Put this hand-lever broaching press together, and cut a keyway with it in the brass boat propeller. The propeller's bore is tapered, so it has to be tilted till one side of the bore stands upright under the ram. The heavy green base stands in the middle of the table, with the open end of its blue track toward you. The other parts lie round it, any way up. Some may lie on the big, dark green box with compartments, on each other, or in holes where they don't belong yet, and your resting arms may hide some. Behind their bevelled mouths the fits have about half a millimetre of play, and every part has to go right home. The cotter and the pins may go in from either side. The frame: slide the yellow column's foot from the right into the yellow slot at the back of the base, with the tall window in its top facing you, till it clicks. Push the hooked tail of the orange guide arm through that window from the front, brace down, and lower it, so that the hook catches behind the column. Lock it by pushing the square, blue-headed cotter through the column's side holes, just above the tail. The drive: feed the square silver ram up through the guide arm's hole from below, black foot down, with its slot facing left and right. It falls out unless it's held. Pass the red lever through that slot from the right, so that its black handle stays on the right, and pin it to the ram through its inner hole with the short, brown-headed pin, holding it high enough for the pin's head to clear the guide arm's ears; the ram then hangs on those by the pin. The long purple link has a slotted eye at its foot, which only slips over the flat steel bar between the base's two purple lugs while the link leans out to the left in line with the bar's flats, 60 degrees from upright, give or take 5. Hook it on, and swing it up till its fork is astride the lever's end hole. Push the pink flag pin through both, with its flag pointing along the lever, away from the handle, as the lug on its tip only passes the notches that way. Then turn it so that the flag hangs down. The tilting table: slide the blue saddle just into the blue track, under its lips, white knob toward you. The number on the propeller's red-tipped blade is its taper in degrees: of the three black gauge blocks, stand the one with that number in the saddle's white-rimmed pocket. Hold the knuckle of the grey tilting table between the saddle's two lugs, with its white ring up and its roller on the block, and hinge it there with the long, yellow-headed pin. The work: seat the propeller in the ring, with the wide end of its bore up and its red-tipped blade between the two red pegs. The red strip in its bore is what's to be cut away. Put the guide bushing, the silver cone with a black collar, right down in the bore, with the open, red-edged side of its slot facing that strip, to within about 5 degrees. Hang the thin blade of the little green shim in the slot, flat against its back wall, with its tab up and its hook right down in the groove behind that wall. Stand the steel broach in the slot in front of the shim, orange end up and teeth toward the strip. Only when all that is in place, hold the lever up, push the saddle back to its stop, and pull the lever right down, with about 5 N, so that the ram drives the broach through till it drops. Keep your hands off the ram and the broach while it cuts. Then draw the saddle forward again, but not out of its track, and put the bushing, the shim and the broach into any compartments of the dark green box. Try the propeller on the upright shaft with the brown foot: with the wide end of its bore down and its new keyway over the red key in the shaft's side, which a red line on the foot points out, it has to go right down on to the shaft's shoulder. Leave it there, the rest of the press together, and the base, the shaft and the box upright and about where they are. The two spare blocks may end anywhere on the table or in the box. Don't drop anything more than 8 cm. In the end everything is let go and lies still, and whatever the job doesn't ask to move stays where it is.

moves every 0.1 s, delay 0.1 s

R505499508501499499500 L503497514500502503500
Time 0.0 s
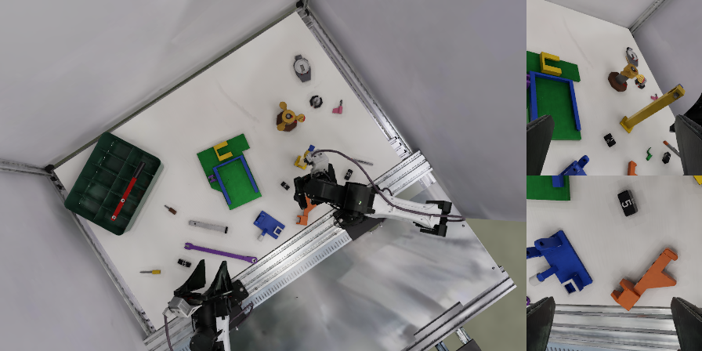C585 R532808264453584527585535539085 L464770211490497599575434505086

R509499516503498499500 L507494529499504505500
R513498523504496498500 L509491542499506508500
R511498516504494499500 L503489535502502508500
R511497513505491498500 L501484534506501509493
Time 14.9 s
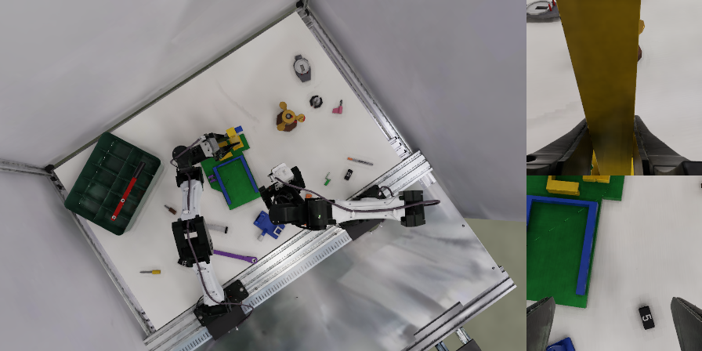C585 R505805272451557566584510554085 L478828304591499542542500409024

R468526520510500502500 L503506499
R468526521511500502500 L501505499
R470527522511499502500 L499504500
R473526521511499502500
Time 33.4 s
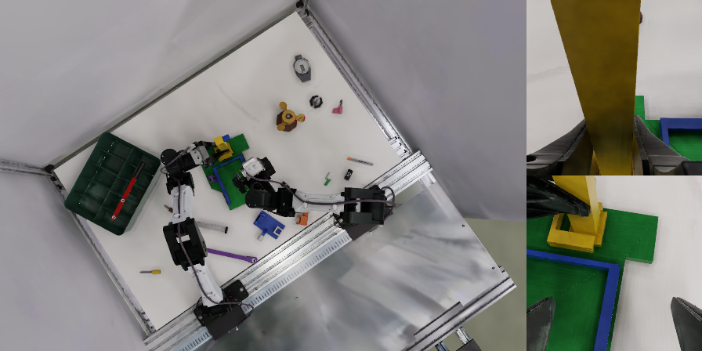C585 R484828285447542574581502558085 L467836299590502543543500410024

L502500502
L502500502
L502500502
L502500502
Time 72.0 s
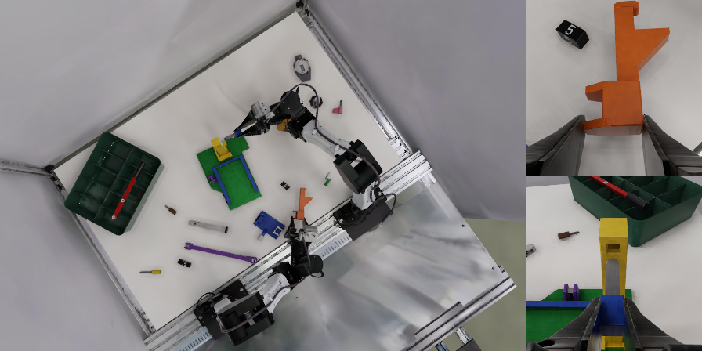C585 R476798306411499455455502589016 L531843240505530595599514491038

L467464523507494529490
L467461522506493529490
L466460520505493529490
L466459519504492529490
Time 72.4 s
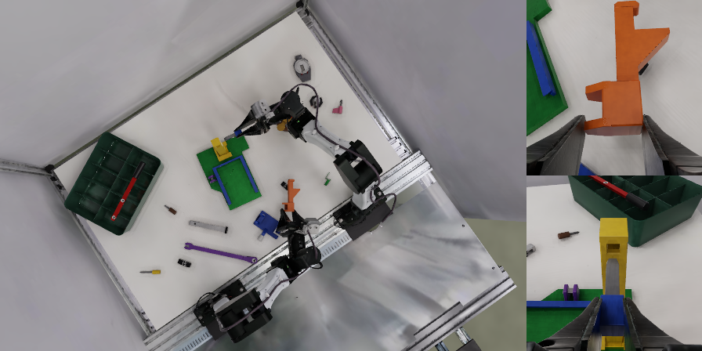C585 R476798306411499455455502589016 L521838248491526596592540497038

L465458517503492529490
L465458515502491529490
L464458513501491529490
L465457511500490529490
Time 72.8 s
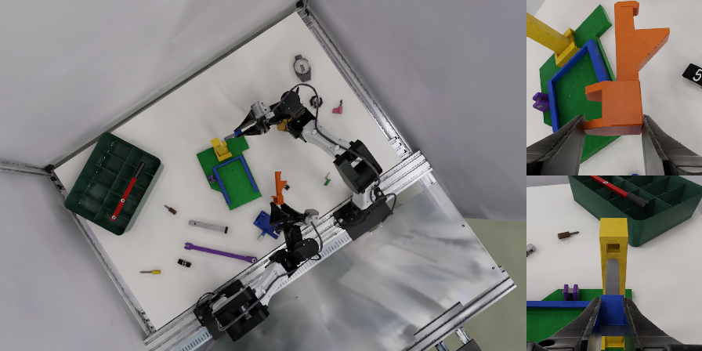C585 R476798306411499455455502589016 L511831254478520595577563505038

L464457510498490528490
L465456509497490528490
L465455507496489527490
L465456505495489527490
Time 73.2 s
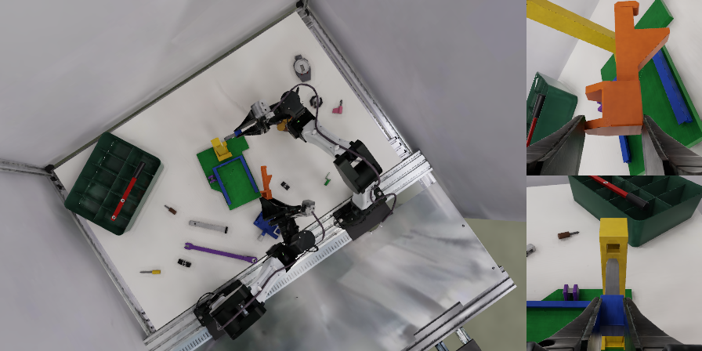C585 R476798306411499455455502589016 L501824258465515592557581509038

L466457503493488527490
L466458501492488526490
L466457500491488526490
L466457499490488525490
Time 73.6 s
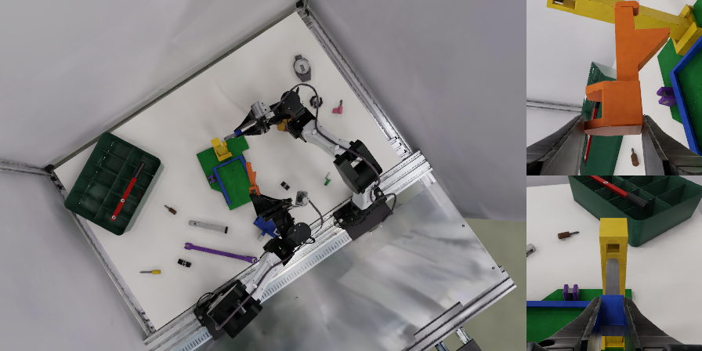C585 R476798306411499455455502589016 L490816260452511587534594508038

L468458499490488524490
L469459499490488522490
L476467505492492517490
L483475510494495512490
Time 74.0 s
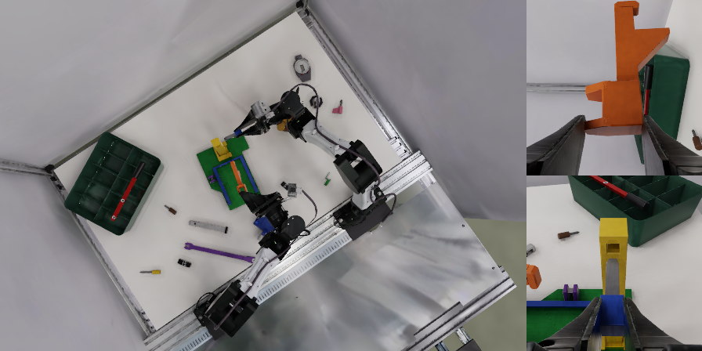C585 R476798307411499455455502589016 L481809261440507580511599499038

L489480513497498507490
L495485511499500503490
L498491511
L499494511
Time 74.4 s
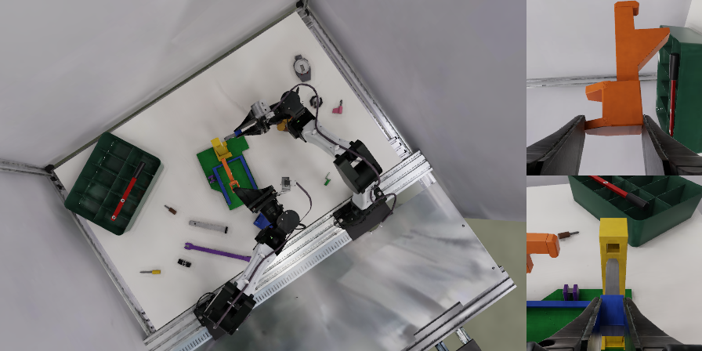C585 R476798307411499455455502589016 L476804263436506576504600496038

L499494512
L498494513
L499494513502503499490
L499494514502503499490
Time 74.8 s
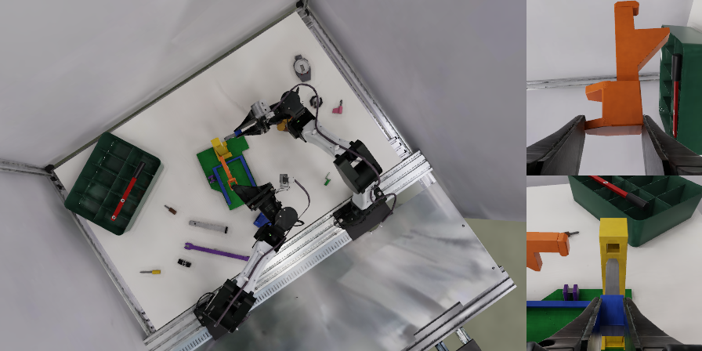C585 R476798307411499455455502589016 L474804265435506576502600494038

L501494512502503499490
L502493509502503499490
L503492507502503499490
L503492505502503499490
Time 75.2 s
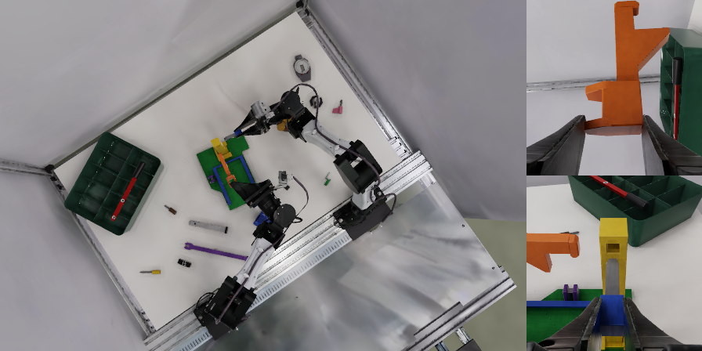C585 R476798307411499455455502589016 L474805267435506576502600494038

L503492505502503499490
L503493505502503499490
L503493504502502499490
L502495503
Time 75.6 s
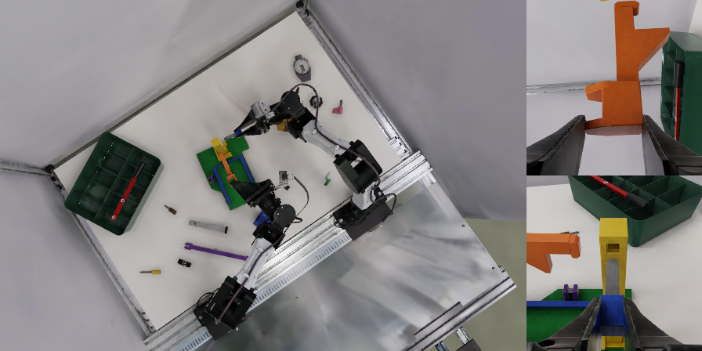C585 R476798307411499455455502589016 L474804268436505577502600495038

L501497501
hold
hold
hold
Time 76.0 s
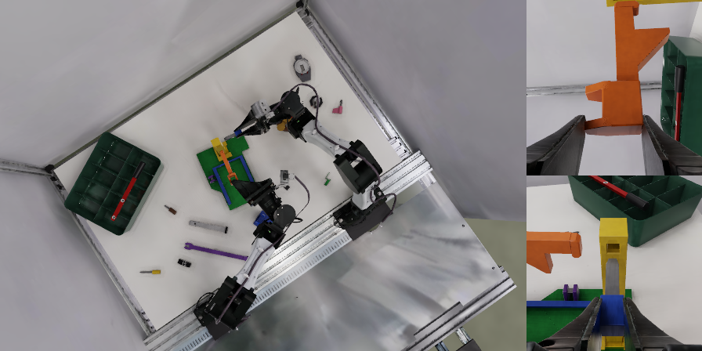C585 R476798307411499455455502589016 L475803269437505578503600496038

L499502499
L499503499499500500490
L497503501498500499490
L496503503
L495503505497499499490
L495501506497499499490
L496500507497499499490
L497501507497499499490
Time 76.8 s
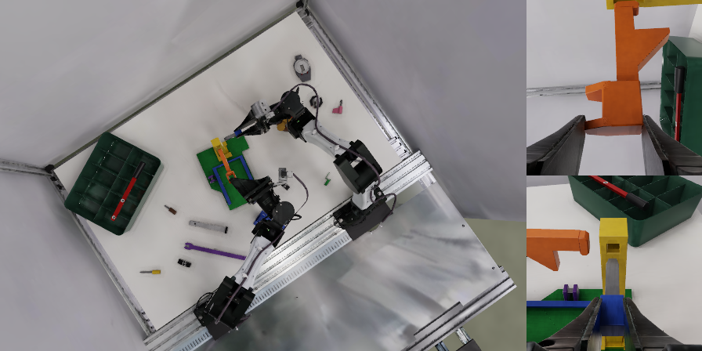C585 R476798307411499455455502589016 L473802271437506577504600495038

L498503505
L499505503
L500508501497500501490
L500509500497500501490
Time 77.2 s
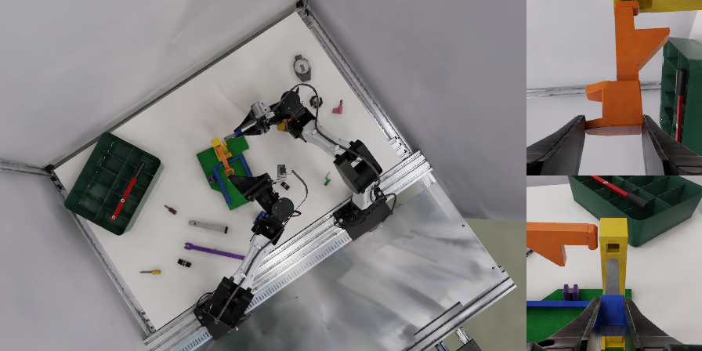C585 R476798307411499455455502589016 L473801272436507577505600495038

L500508500
L500507500
L499505499
L499502499
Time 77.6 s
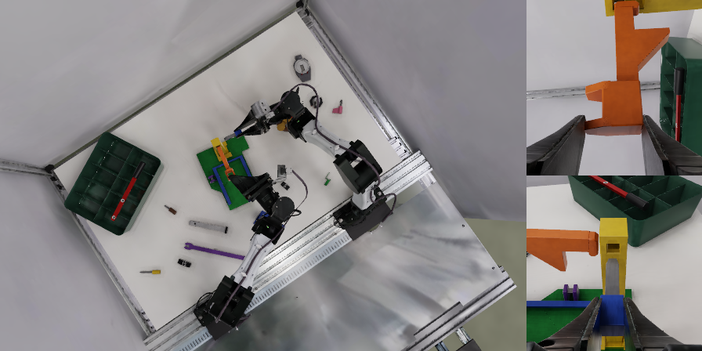C585 R476798307411499455455502589016 L473802272436508577504600493038

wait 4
L500498500
L500497500501500500490
L499497503
L498497505
L497497508
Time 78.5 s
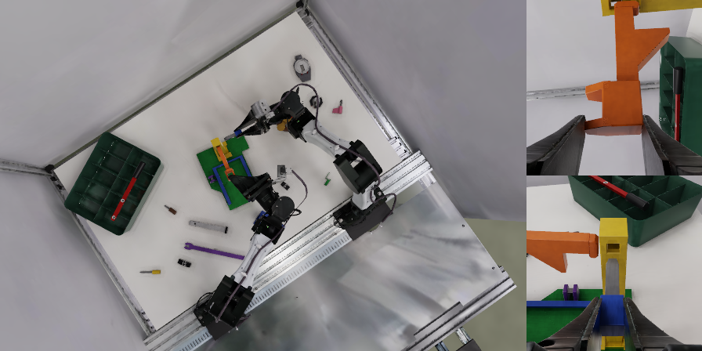C585 R476798307411499455455502589016 L472803272436509576504600492038

L497496510
L499495510
L498494510
L496494511
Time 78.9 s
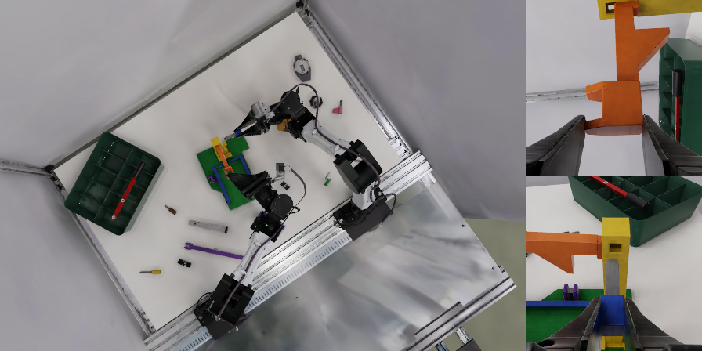C585 R476798307411499455455502589016 L471803274436509576504600492038

L497495511
L498494511
L498495511
L498495510
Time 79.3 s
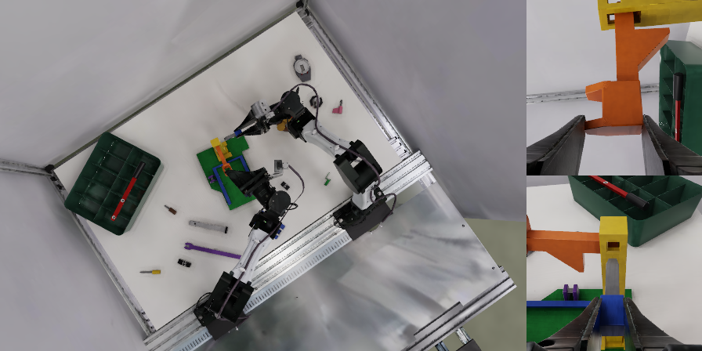C585 R476798307411499455455502589016 L470803276436509576505600492038

L498495511
L498495511
L498495510
L498495510
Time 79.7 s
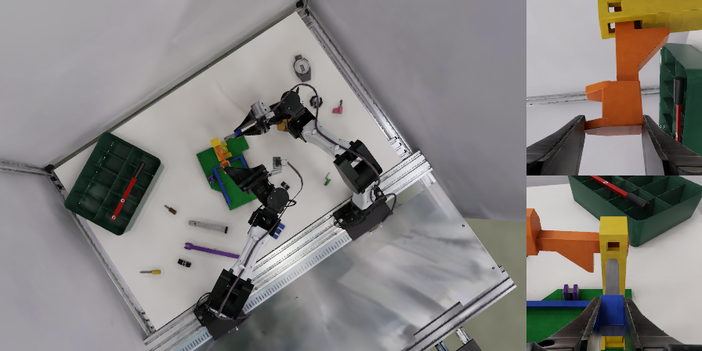C585 R476798307411499455455502589016 L469803279436509576505600492038

L498495510
L497496511
L497495512
L496495511
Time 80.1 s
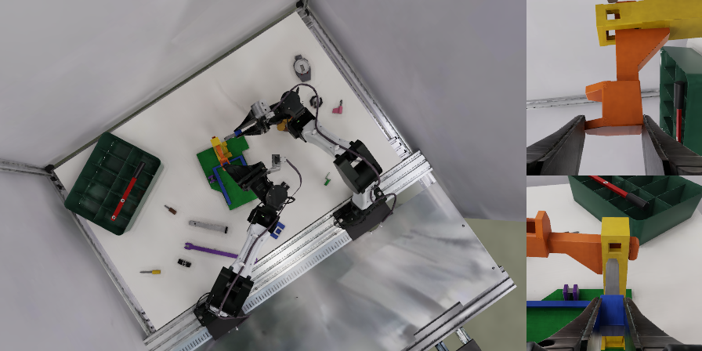C585 R476798307411499455455502589016 L468804281436509576505600491038

L500500500500500500490
L500500500
L500500499
L501500499
hold
L502504497499500501490
L503507496498500502490
L503508495
L504510494
L504512494499500502490
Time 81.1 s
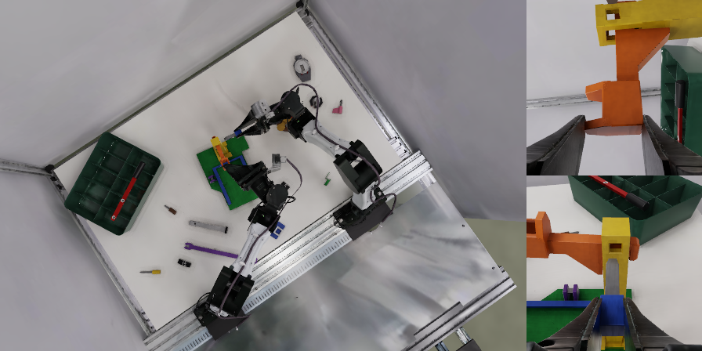C585 R476799307411499455455502589016 L468804281436509576504600491038

L503513494501500502490
L504512495503500502490
L503509497504500502490
L502506500505501503490
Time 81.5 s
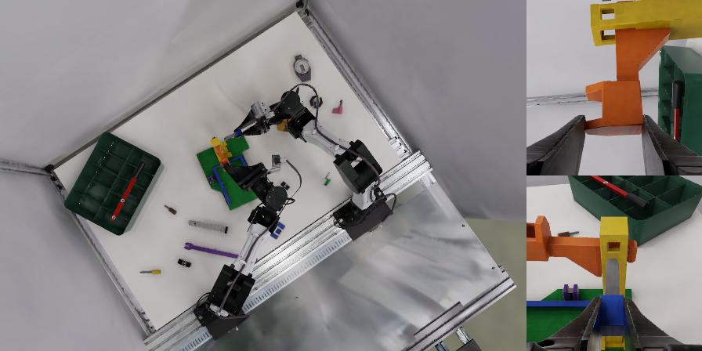C585 R476799307411499455455502589016 L468805280436507576504600494038

L502505499503501503490
L502504498502501502490
L503503499
L503503499
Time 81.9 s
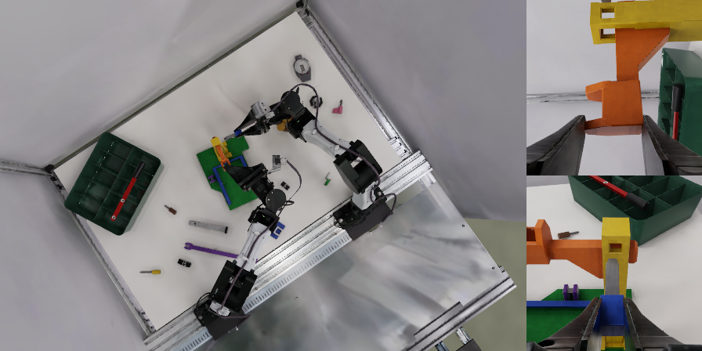C585 R476799307411499455455502589016 L469806280436504577503600497038

L502503499
L503503499
L502503499
L502503499
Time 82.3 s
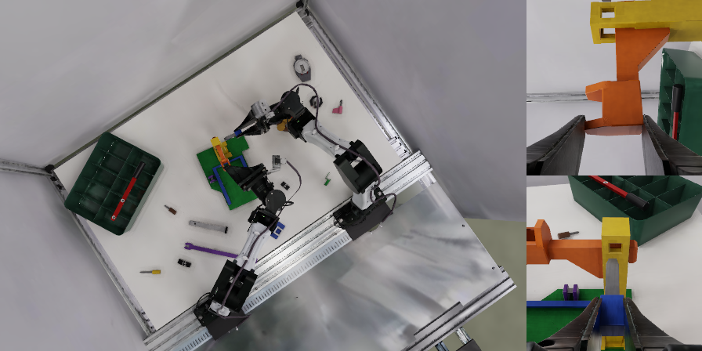C585 R476799307411499455455502589016 L469806280436503577503600498038

L501502499
L501502500
L501502500
hold
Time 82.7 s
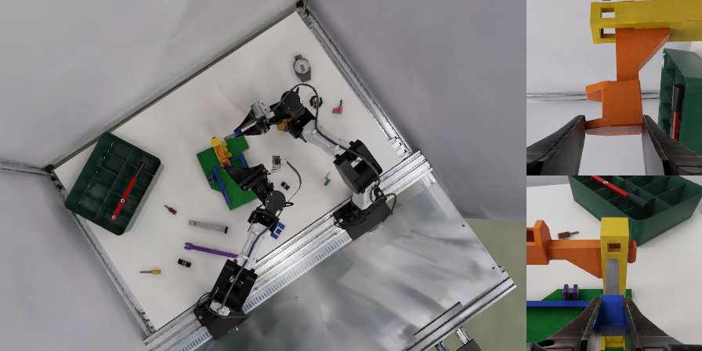C585 R476799307411499455455502589016 L469806280436503577503600499038

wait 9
L500501500499500501530
L500501500499500501530
L500501500499500501528
hold
L500496499
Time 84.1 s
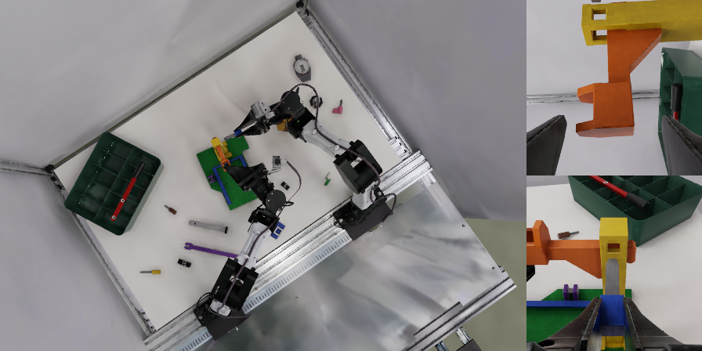C585 R476799307411499455455502589016 L469808280436504577502600497067

L500495499
L500496499
L500496500
L500496500
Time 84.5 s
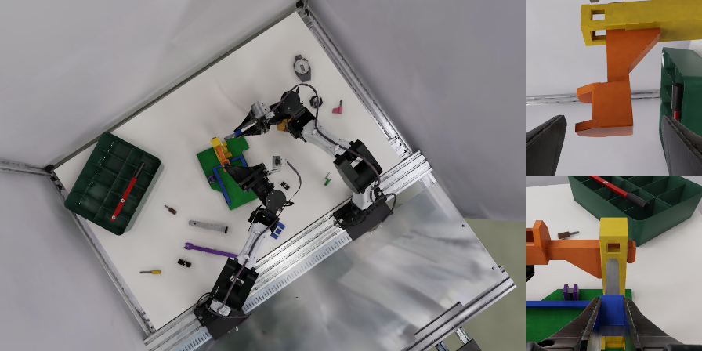C585 R476799307411499455455502589016 L469808280436504577501600496067

L500496500
L499496500
L500496500
L500496500
L499496500
L499496500
L500496500
L499497500
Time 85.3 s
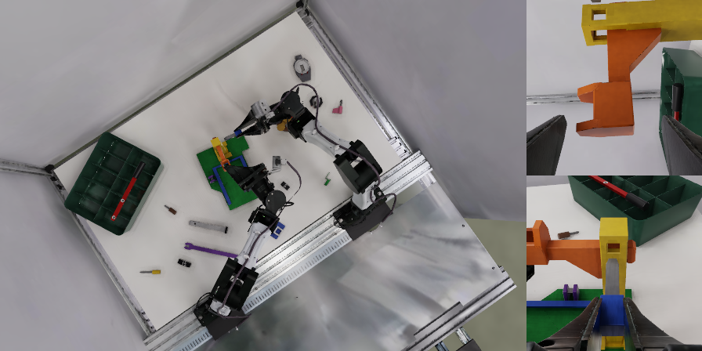C585 R476799307411499455455502589016 L469808280436503577501600497067

L499497499
L499497499
L500497499
L500498499
L500498500
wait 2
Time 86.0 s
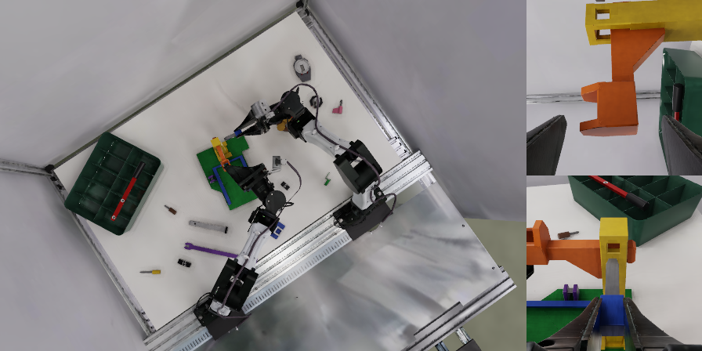C585 R476799307411499455455502589016 L469807280436503577502600497067

hold
L499496499501500499500
L499493498501500498500
L502493494501499498500
L506496490
L511501486
L514506483
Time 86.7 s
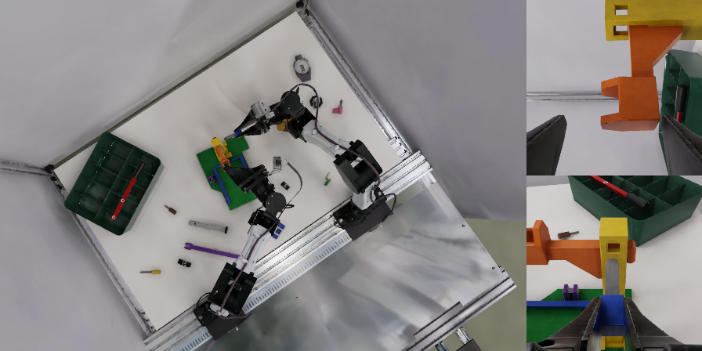C585 R476799307411499455455502589016 L470803279437502577504600500067

L511508483498498501500
L507509485498497501500
L504509487498496501500
L503508488498496501500
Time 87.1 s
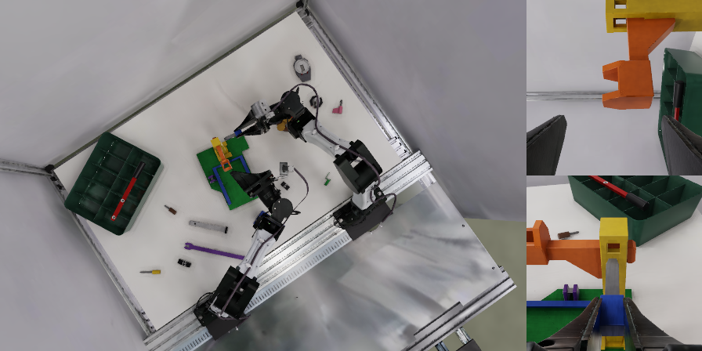C585 R476799307411499455455502589016 L474804275438502578503600500067

L504508489498497501500
L504508489498498501500
L504508489498498501500
L502507491
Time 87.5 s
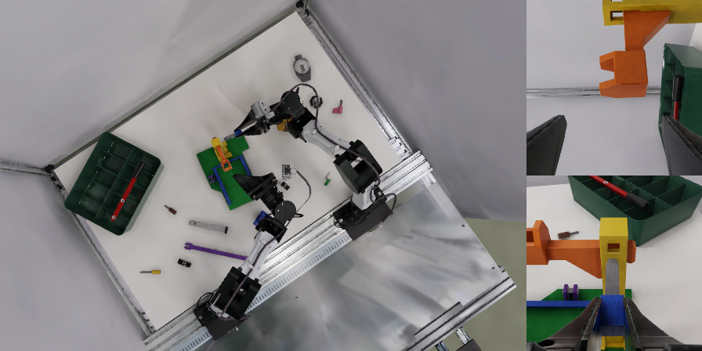C585 R476799307411499455455502589016 L476805273437502578502600499067

L500506493
L499506495
L498506495
L498505496
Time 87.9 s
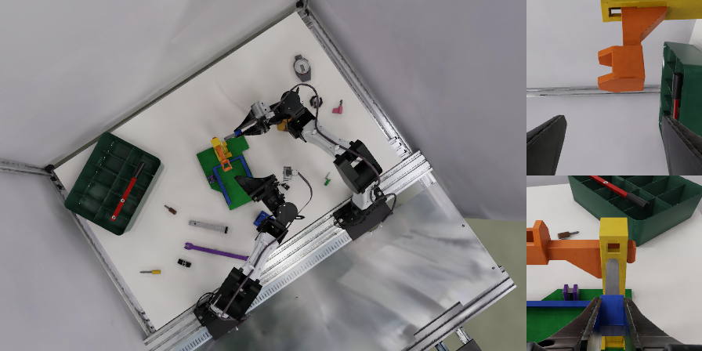C585 R476799307411499455455502589016 L477805272437502578502600498067

L498505496
L499505497
L499504498
L500503499
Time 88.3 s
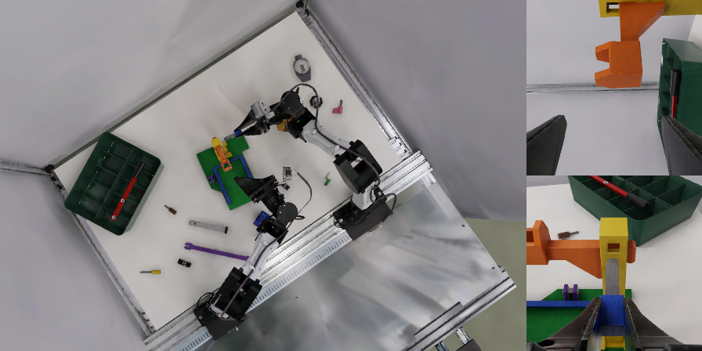C585 R476799307411499455455502589016 L477806271436502577502600499067

L500502499
hold
R497498499500499501490
R495497499
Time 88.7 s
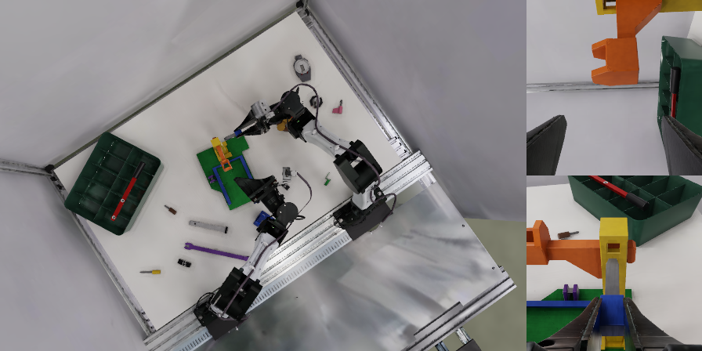C585 R476799307411499455455502589016 L477806271435503576502600498067

R492496498501498502490
R490497497
R488496495
R487495494
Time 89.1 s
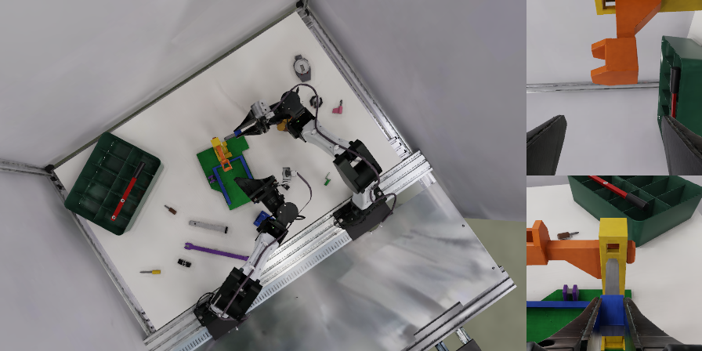C585 R476799306411498455455502589016 L477806271435503576502600498067

R490495495
R493497498500501501490
R495497500
R495498500
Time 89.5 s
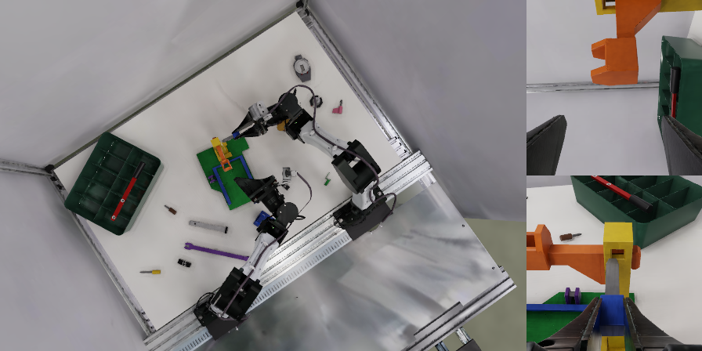C585 R474799305411498455454502589016 L477806271435503576502600498067

R496498499
R496498498
R496498498
R496498498
R496498498
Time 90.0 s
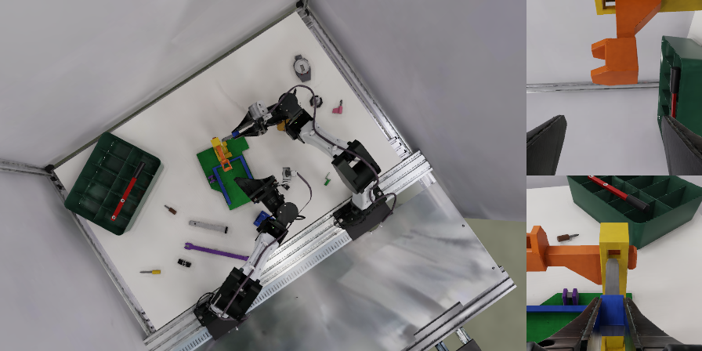C585 R474799306410498456456502590016 L477806271435503576502600498067

R497498498
R498499499
hold
hold
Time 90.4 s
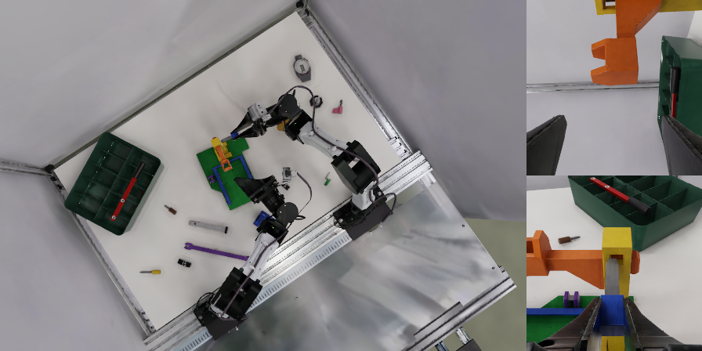C585 R474798305411498455455502589016 L477806271435503576502600498067

hold
R499500502
R498500502
R499499502
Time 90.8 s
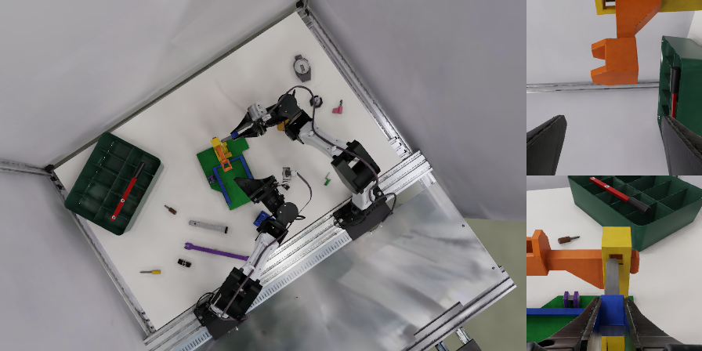C585 R473799305411498455455502589016 L477806271435503576502600498067

R499499501
R500498501
R500498501
R500498501
hold
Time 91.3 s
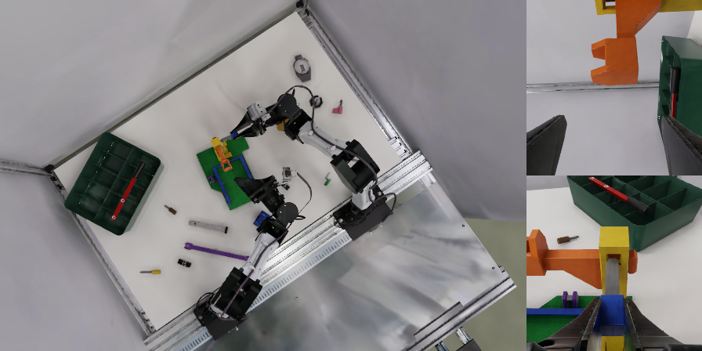C585 R473799305411498455455502589016 L477806271435503576502600498067

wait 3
R498500499
R495500498
R495500497
R493501496
